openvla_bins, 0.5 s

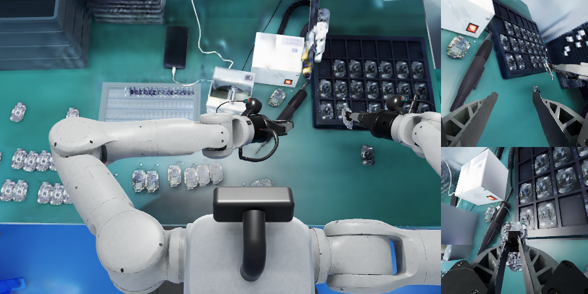R 377 -87 1140, -47 -23 85, 84 19 51, 15. L 177 -63 1118, 73 -12 67, 68 8 -73, 52. Camera 1195, 0 -32 -95

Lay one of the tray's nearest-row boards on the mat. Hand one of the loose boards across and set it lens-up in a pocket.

177 103 171 128 226 98 0 133 108 150 171 39 153 159
